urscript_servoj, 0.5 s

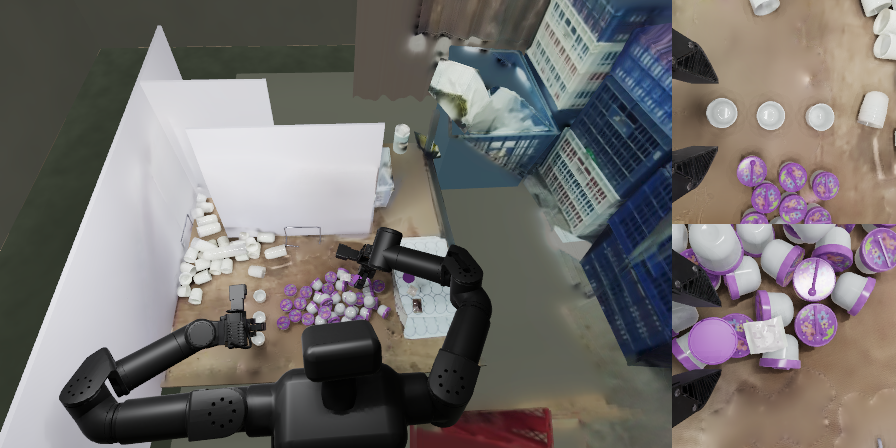R joints -80 -33 97 -90 -54 61 22, 494 -110 66, 9 18 -98, 95 -32 3, 59. L joints -105 92 -126 -146 132 24 65, 285 270 168, 31 0 -95, 6 -100 1, 59. Camera -109 13 1417, 53 -3 -85, -5 -100 0
servoj([-1.4043, -0.5832, 1.6998, -1.5683, -0.9433, 1.0577, 0.3903]) # right
rq_move(116) # right
servoj([-1.8371, 1.6041, -2.1945, -2.5402, 2.3107, 0.4231, 1.1427]) # left
rq_move(116) # left

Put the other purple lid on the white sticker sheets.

servoj([-1.3777, -0.5579, 1.7138, -1.5238, -0.9277, 1.0366, 0.3938]) # right
rq_move(128) # right
rq_move(113) # left
